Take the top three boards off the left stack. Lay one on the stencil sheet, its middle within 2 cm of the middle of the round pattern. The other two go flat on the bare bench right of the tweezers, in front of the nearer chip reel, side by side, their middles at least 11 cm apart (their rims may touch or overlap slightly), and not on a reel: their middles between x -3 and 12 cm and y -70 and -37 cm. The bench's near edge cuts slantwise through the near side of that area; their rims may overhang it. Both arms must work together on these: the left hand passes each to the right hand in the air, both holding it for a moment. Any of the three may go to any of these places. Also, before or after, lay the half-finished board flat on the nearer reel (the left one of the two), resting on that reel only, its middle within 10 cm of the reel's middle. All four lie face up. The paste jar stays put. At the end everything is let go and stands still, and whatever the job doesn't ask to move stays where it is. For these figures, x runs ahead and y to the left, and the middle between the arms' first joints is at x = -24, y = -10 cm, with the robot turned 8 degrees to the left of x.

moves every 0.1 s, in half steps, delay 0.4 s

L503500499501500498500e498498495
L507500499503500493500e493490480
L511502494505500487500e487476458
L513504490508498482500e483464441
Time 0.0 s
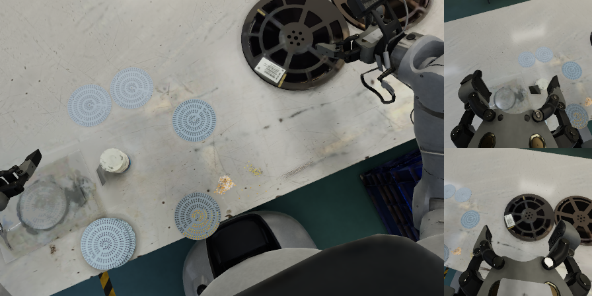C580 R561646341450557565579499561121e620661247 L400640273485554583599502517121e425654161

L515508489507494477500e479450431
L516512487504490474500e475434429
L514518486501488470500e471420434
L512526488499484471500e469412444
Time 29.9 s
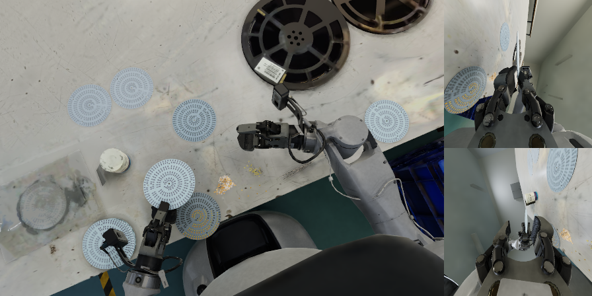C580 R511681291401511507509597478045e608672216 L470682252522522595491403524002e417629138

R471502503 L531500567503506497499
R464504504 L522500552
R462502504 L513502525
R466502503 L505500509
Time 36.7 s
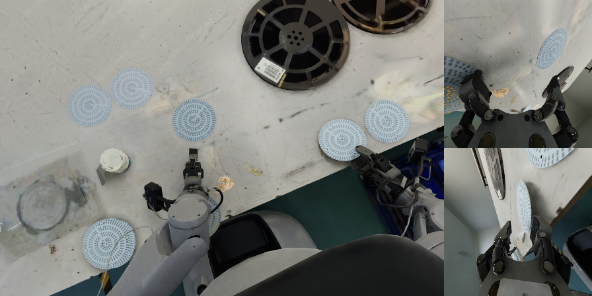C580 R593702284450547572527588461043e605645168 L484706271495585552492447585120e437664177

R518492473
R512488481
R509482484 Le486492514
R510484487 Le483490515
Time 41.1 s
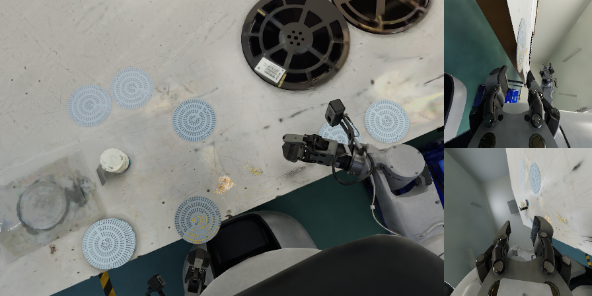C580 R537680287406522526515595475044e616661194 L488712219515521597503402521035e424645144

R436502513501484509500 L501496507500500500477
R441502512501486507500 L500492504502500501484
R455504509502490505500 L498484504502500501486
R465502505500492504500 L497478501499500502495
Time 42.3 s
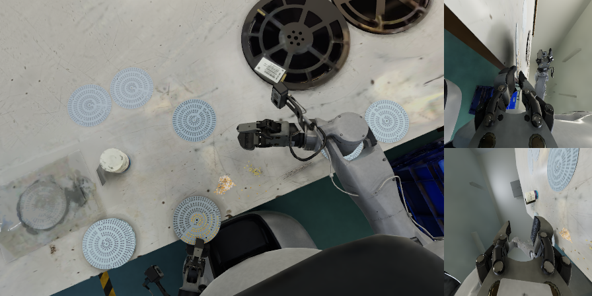C580 R511680292401510505509597477044e607672217 L488704226515522597503402521002e421641144

L509468521502508496499
L504446547501510492499
L499434565500514489499
L489428589502514490499
L481430603504514491498
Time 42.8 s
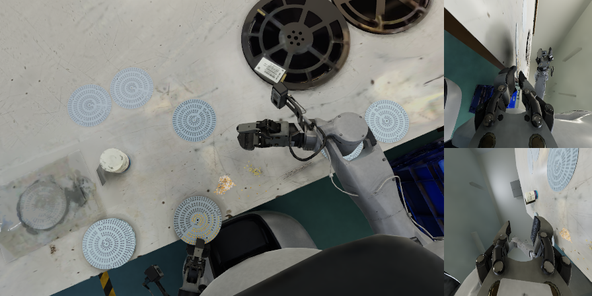C580 R511681292401510505509597477044e607672217 L488702227517522596503402522002e420640144

L477436612505516489499
L476446616504516491499
L478458621505512493499e497518533
L485466624505510493499e507536540
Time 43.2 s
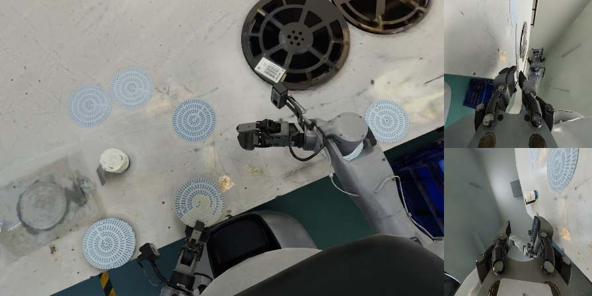C580 R511681292401510505509597477044e607672217 L488691240528522593497403524002e414635149

R493500501 L494480608503508493499
R484502502 L503488592504506495499
R471502503 L509496567
R462504502 L512498550
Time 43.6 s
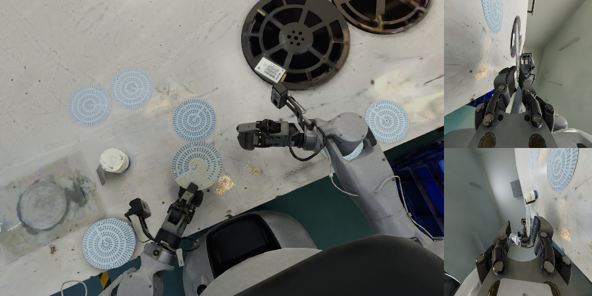C580 R511681292401510505509597477044e607672217 L485683263540519590493403524002e411635156

R462502502 L509500525
R467502501 L502498510
R478500502500500500479
R485500500500500500479
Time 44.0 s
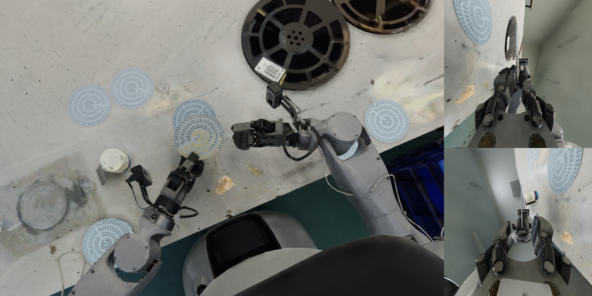C580 R508681292401510505509597477044e605673218 L486681278544517588491403523002e413642164

R493500501500500500465
R497500501500500500475
R501500503500500500488
hold
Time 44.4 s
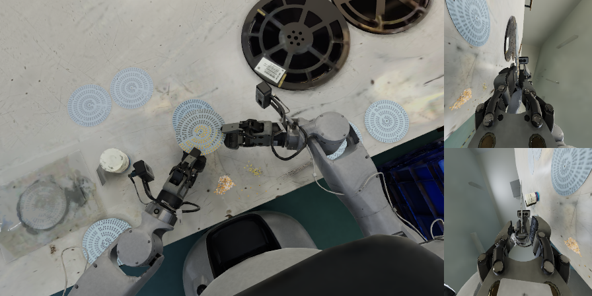C580 R501682292401510505509597478031e602674220 L487681281544517588490403523002e414644166

hold
hold
hold
hold
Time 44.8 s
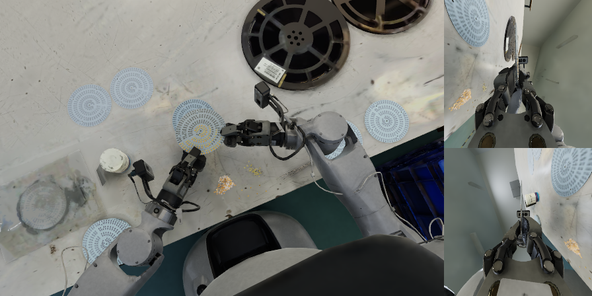C580 R501682292401511504509597478002e601674220 L487681282544516588490403523002e414644167

hold
hold
L500502500500500500529
L500502500500500500529
L500500500500500500520
L502498501500500500505
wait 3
L496496490500500500505
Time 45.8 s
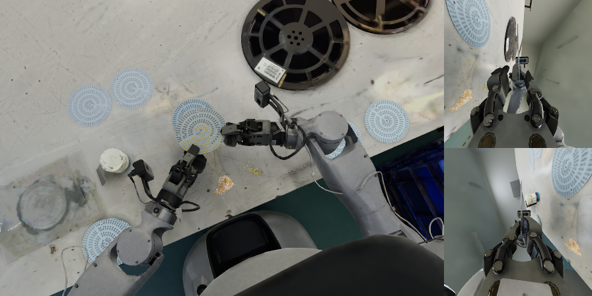C580 R501682292401510505509597477002e601674220 L487681282543517588491403523029e414644167

L489494478500500500505
R518500503501506498499 L478496459
R538500507500510496499 L472494443
R563502520500516489499 L460496440487492501513
R579500533501522487499 L451498445475484503513
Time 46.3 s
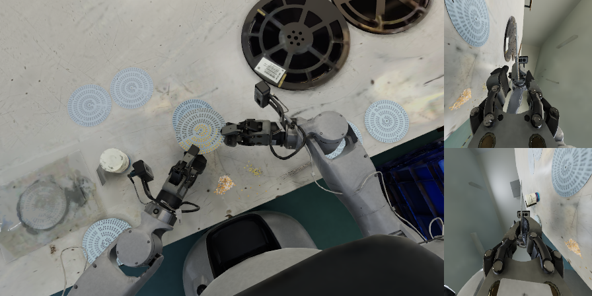C580 R501682292401510505509597477002e601674220 L486680281544516588491403523033e413642165

R592498549501524487499 L433498448470478505520
R596500561499524487499 L416502448465476505514
R593500573501524487499 L407504453464474504520
R589498578501524487499 L404506460464474504514
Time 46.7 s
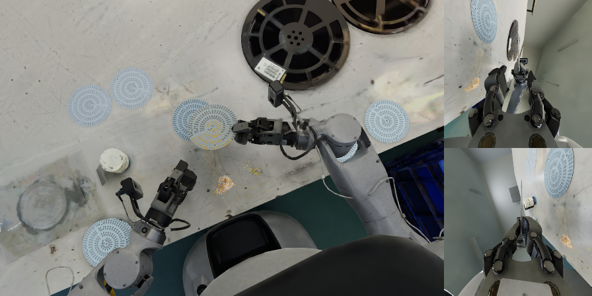C580 R510682295402515513512597477002e605673217 L479679270539522589490405528042e409632158

R584502585499524487499 L402508464464474504520
R579500591501524487499 L400508469465474505514
R576502594501524487499 L400510474465476505520
R575504596502524486499 L397512477465474507514
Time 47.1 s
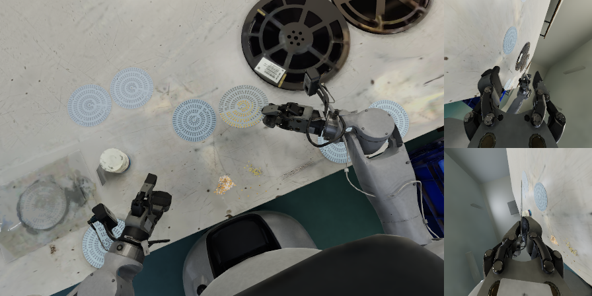C580 R529682308407524529517595474002e610671215 L462681260522546586484415550066e404614152

R572506599502524486499 L394516484466474508521
R567508599501524487499e489502552 L395520487467474506514
R562512595501524487499e486502550 L396528494465472505520
R557514593500524489499 L399534497465472505514
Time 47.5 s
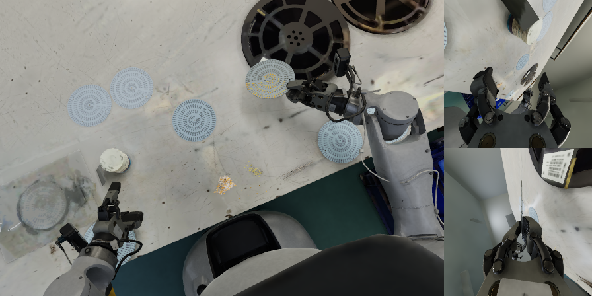C580 R545683326417533544521593470002e612670222 L442684253506569572474432568091e404600149

R547520580500524489499 L419538508470474505508
R539526568501524487499 L432542513474476505500
R523532549500520489499 L457542519482484501500
R515536537499518491499 L468540519487488501500e511586526
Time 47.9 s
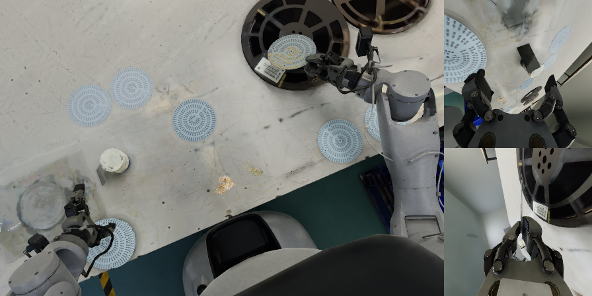C580 R558686346429541558525591466002e611670231 L421691248491587549462451579115e404600150

R507532520499514493499 L483532515491492501500e513566516
R501526509500510496499 L492530510
R497514501 L494516504
R496506498 L497506501
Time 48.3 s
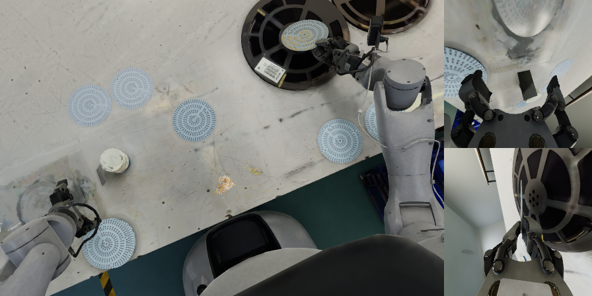C580 R566692358444546569527589463002e608671237 L409700250482593531452465580120e403614156

hold
hold
hold
R501506498500500500517 L499508497
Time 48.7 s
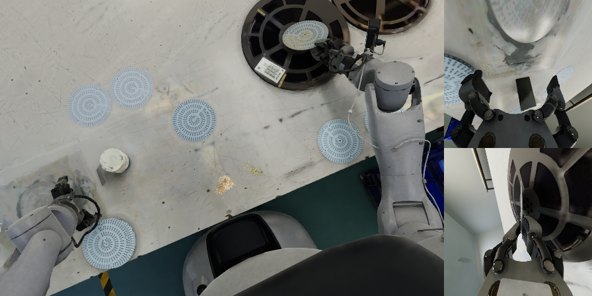C580 R567696360449548572528588461002e606672237 L407704252481594528450467580120e404622159

R502510494500500500517 L501514498
R506516492500500500531 L506510490
R508518490500500500521 L512506481
R510518487497500501523 L514502476
R511516485497500501514 L515502474
R515510480500500500508 L515502474
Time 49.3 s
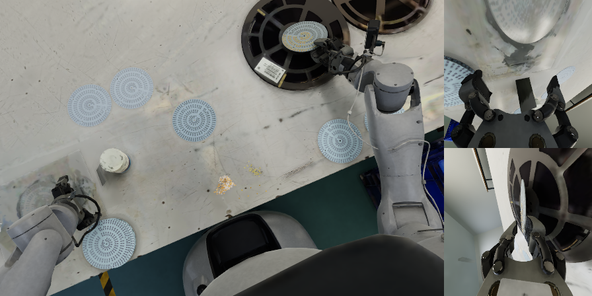C580 R567697360449548572528588461015e606672236 L407705252481594528450466580120e405623159

R517504475 L515502474
R521494465 L515502474
R525486461 L514502476
R517490475 L510502482
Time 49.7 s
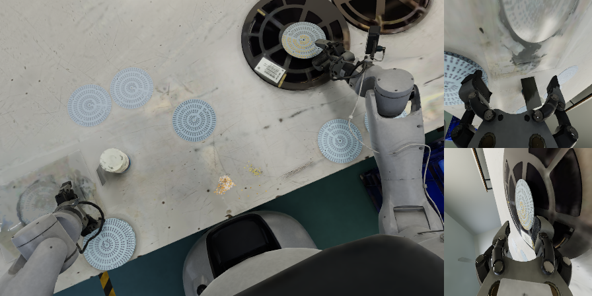C580 R569700357449548572528588461047e607672233 L409705248481594528450466579120e404620156

R513488479 L507502488
R513480479 L507502488
R514478482 L507502488
R511482485 L506502490
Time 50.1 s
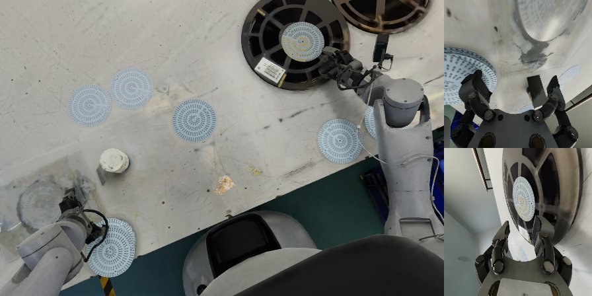C580 R573699351449548572528588461048e609672227 L412705244481594528450466580120e404617154

R507486488 L504502491
R506488490 L504502491
R505492493 L503502493
R503496497 L504496495
